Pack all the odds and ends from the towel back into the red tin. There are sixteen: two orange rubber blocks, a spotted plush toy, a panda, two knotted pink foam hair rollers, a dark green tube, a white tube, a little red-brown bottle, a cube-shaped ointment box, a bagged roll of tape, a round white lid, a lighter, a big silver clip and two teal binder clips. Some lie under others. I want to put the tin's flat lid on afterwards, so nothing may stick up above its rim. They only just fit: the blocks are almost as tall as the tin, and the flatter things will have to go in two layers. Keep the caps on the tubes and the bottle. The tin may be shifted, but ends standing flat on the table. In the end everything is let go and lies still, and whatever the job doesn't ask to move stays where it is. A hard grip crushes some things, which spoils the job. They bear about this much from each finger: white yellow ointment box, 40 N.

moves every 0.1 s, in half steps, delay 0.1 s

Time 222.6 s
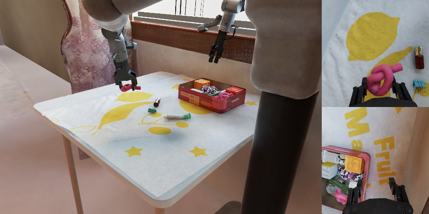C525 R563569531474596491559524577056e645484498 L467583474509593535597500477046e475501376

L559496498497518501490
L574496499497522501490
L550496502499514502490
L552496500500514500490
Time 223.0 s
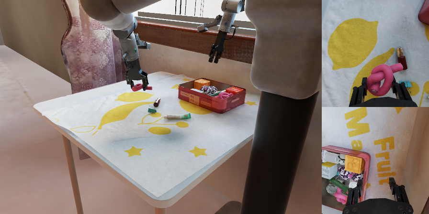C525 R563569531474596491559524577056e645484498 L480582474512594532593500464046e475501376

L563498500500520500490
L577500498498524499490
L551496500500514500490
L550496502500514500490
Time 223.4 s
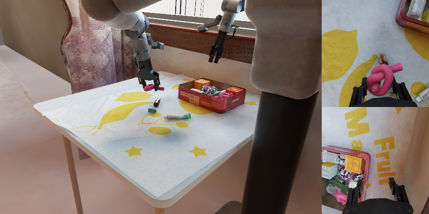C525 R563569531474596491559524577056e645484498 L491582473516594530589500454046e476501377

L563498500500518500490e501486515
L576496500500524500490e502484520
L546494500499516502490
L551496500500514500490
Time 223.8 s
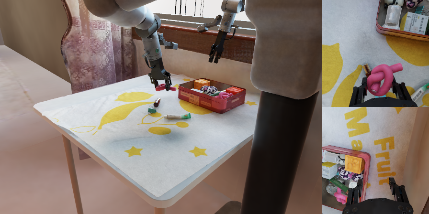C525 R563569531474596491559524577056e645484498 L503582473520594527582499443046e476500380

L563498500503518499490
L576498500503524499490
L551500498500516500490
L552496500500516500490
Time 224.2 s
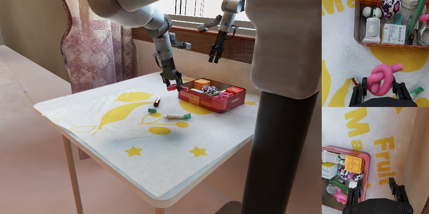C525 R563569531474596491559524577056e645484498 L515582473524594525575499434046e478500383

L563496500501518498490
L576496500503522499490
L549498499502516501490e506490519
L553498498503516499490e508488521
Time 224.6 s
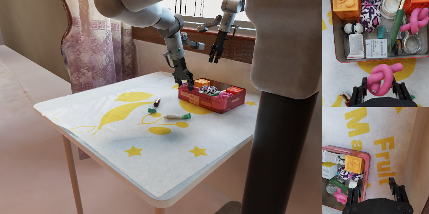C525 R563569531474596491559524577056e645484498 L527582472528593522566498425046e480500387

L561496501503518499490
L572496498503520497490
L551496500503516499490
L540498499501514498490
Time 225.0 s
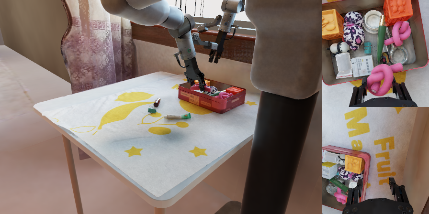C525 R563569531474596491559524577056e645484498 L539582472532593520557499418046e482499392

L538498500503512499490
L534498500502510501490
L530498499502508501490
L525498500503508499490
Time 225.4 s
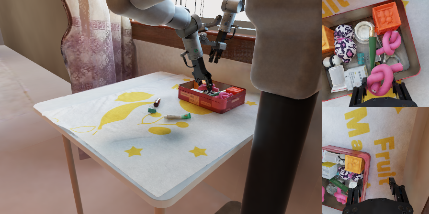C525 R563569531474596491559524577056e645484498 L546582472534592519550499414046e484499395

L519500500503506499490
L517500499
L517500499500504500490
L517498499500506500490
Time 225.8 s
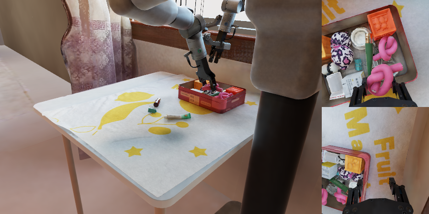C525 R563569531474596491559524577056e645484498 L550582472535592518547499412046e485499396

L515498501
L508498502502504501490
hold
hold
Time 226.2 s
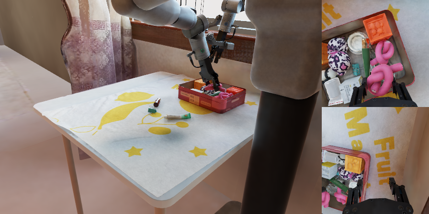C525 R563569531474596491559524577056e645484498 L553582472536592517545499411046e486499397

hold
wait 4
L501502496496506494490
L502506492492514491490
L496508492490516491490
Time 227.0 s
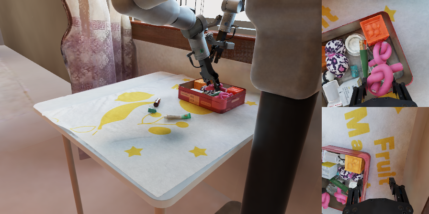C525 R563569531474596491559524577056e645484498 L553582471539591514541496409046e487499398

L496508492491516489490
L494516498496508494490
L495522503
L501522498
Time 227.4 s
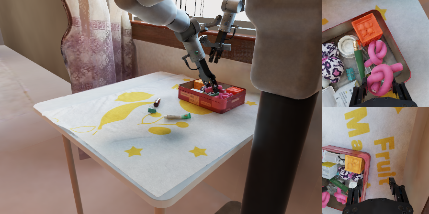C525 R563569531474596491559524577056e645484498 L553584470545589506532490406046e488498400

L500520500
L500512500
L499512497
L499514497
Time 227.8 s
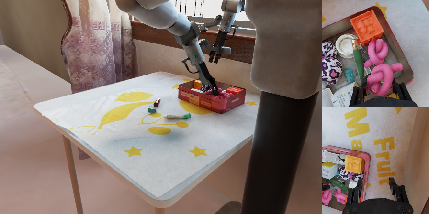C525 R563569531474596491559524577056e645484498 L553587470545589506532490406046e489499400

L497516497
L496510499500500500515
L498508499500500500515
L498504499500498500511
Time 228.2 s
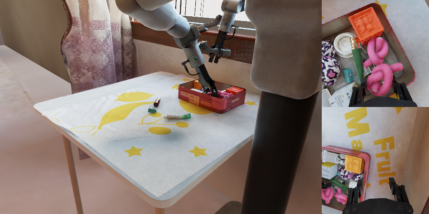C525 R563569531474596491559524577056e645484498 L553589470545589506532490406053e489500400

hold
hold
hold
hold
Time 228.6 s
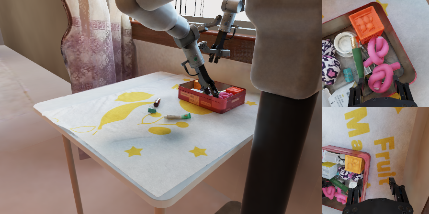C525 R563569531474596491559524577056e645484498 L552589470545589506532490406060e488500400

L501480498
L501456498
L474452496498490506492
L447462489495480509492
L443472488495480509488
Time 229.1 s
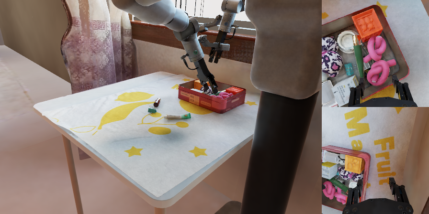C525 R563569531474596491559524577056e645484498 L549583468543590507538489408055e486497398

L440484489495480509493
L435492485495480509500
L428498483495478509500
L457498490498486506500
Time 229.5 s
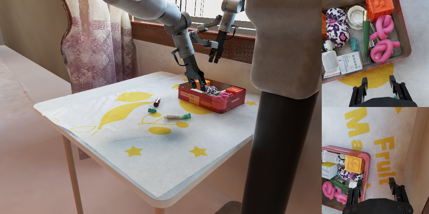C525 R563569531474596491559524577056e645484498 L536580465535593509552488416047e480494391

L457498490499486504500
L444498486498482506500
L428502483497476510500
L460500487498486506500
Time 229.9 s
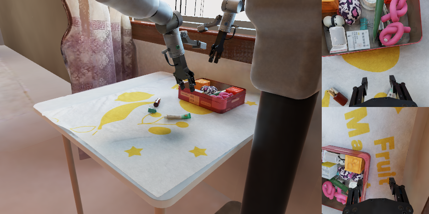C525 R563569531474596491559524577056e645484498 L524580462529595512563490423047e477493385

L460500487499486504500
L444500484498480506500
L428502481498476508500
L459500489499486504500
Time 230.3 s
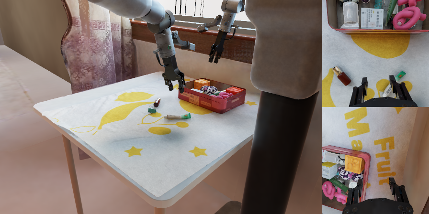C525 R563569531474596491559524577056e645484498 L513580459523596514573492432047e474493379

L459502489499486504500
L444504484498480506500
L435506481500478506500e488490471
L460504487501486504500e491484482
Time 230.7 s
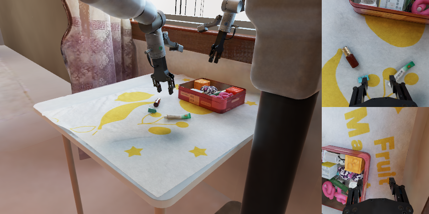C525 R563569531474596491559524577056e645484498 L503581456517597516582495442047e472494374

L465508491501490504500
L469512492499490504500
L470516490499488502500
L475512494499490502500
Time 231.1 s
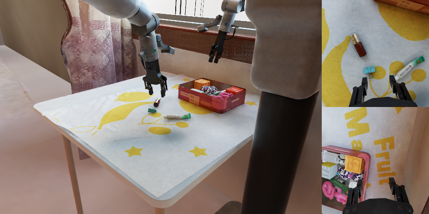C525 R563569531474596491559524577056e645484498 L495583454513598517587497450047e471492371

L479510493499492502500e497492497
L484508497499494502500e496486499
L480506498501494503500
L484504497
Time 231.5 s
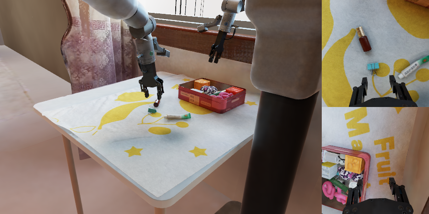C525 R563569531474596491559524577056e645484498 L492585453511598518589498454047e471492370

L487506496499496502500
L489506496499494502500
L492504498e498484506
L496502499e498482506
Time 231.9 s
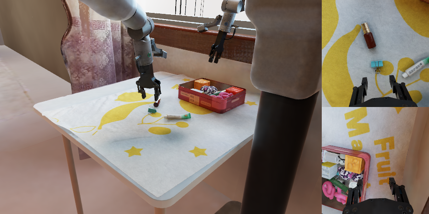C525 R563569531474596491559524577056e645484498 L490586453510598518590499457047e471492369

L491498501
hold
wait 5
L504524506500498500500
L508542509500494500500
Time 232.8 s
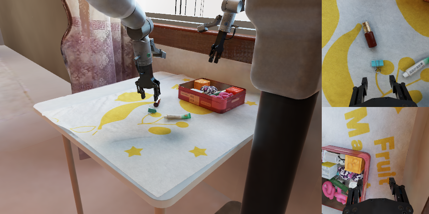C525 R563569531474596491559524577056e645484498 L489586453509598519591500458047e471491370

L511546504498492499500
L508530501
L506526502
L503524503e503496516
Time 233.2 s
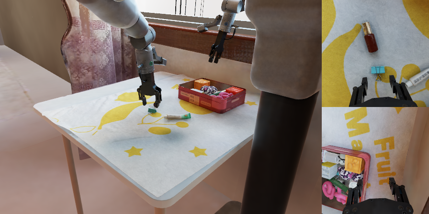C525 R563569531474596491559524577056e645484498 L490593454508598519592500461047e472495372

L504522501e503494516
L497516501
L501514503
L502516501
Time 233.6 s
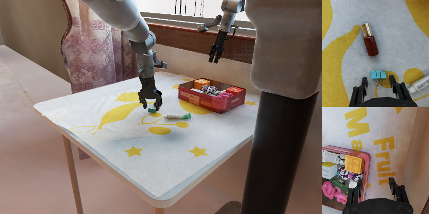C525 R563569531474596491559524577056e645484498 L491597455508598519592500461047e473495375

L502518501
L502514501
L503508499500498500492
L503506499500498500492e499490508
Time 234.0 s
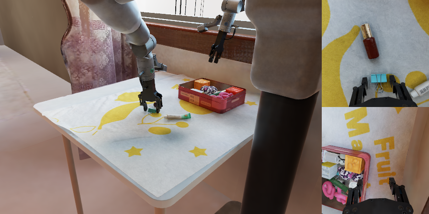C525 R563569531474596491559524577056e645484498 L491600456508598519592500461045e474496376

L503504497501500498484e499488508
L499502497500502500484
L497502495497500501484
L497502497497498501484
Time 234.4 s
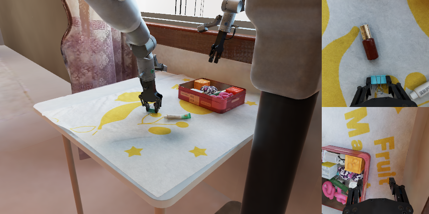C525 R563569531474596491559524577056e645484498 L491600456509598519592499461030e473495376

L499502497500500500492
L499502497500500500492
L501502498500500500492
L501478496
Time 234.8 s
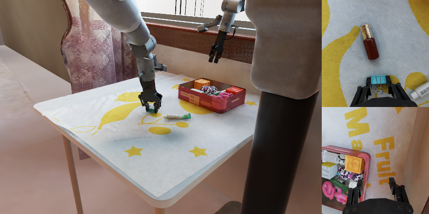C525 R563569531474596491559524577056e645484498 L491600456508598519592499461030e473494376

L501452496500498500490
L506418508508490501490
L513400513515482501490
L537428521515484499490
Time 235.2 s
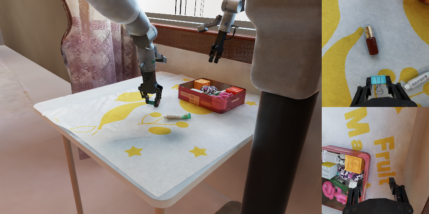C525 R563569531474596491559524577056e645484498 L492589456507597522594501467030e472492373

L558462529513488498490e503510503
L570482529509490497490e508510521
L542488520506496500490
L544496521506496500490
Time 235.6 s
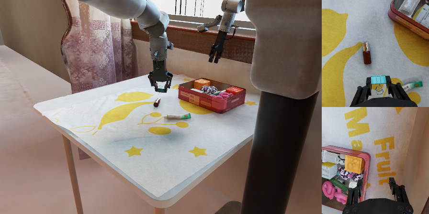C525 R563569531474596491559524577056e645484498 L501580461504595531597503476030e472493372

L556500527509490499490
L575500533509490497490e517520533
L547500517505494497490e509502524
L542500518506496500490
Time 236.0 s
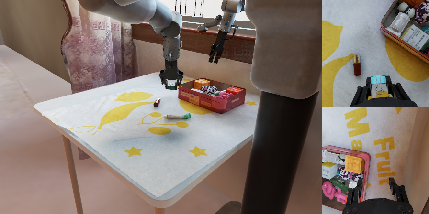C525 R563569531474596491559524577056e645484498 L511580467503593537598504483030e474497377

L552500528511490499490
L574502531510490495490
L548502516505496497490
L546500519505496497490
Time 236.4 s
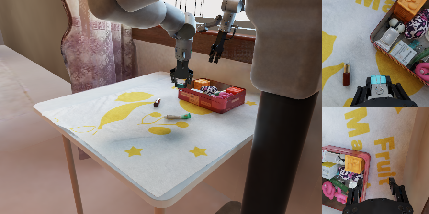C525 R563569531474596491559524577056e645484498 L521580473500590543599505489030e478501382

L556500529509490497490
L572502532510490495490
L543504516505494497490
L542502518505494497490e529532516
